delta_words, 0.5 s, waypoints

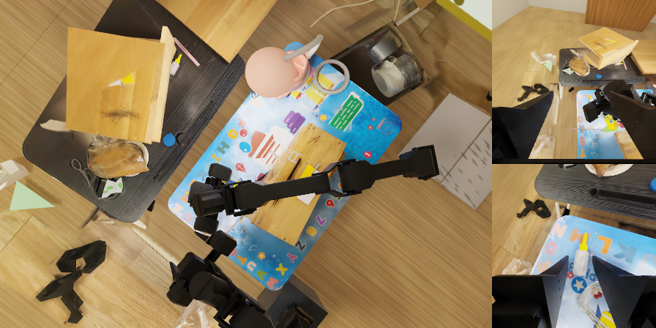R -130 1462 -45, -54 84 -4, 24 20 95, 36. L -142 1203 -154, -59 64 49, 63 -2 78, 86. Camera 1485, 0 100 4, 100 0 0

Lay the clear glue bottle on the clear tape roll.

R down 2 tipaway 0 close 22 L right 0
